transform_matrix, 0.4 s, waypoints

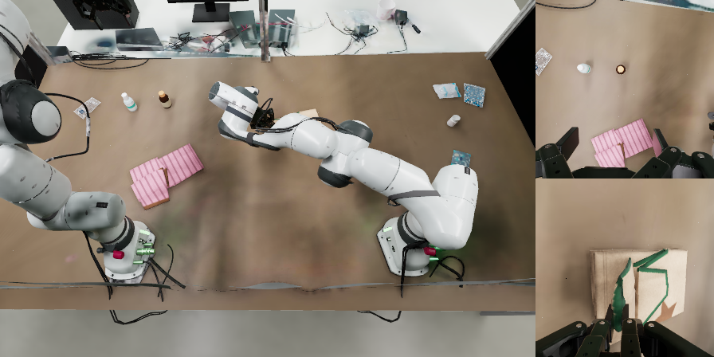R 492 -31 66, 15 -59 -79, 18 -77 61, 12. L 574 470 500, 6 -3 -100, 11 -99 4, 88. Camera -267 -25 1099, 43 1 -90, -1 -100 -2
right matrix: 0.972 0.184 0.146 0.492 0.235 -0.771 -0.592 -0.031 0.003 0.610 -0.793 0.066; gripper: 0.012
left matrix: 0.991 0.114 0.063 0.574 0.116 -0.993 -0.031 0.470 0.059 0.038 -0.998 0.500; gripper: 0.088

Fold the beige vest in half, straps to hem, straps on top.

right matrix: 0.972 0.184 0.146 0.493 0.235 -0.771 -0.592 -0.031 0.004 0.610 -0.792 0.067; gripper: 0.031
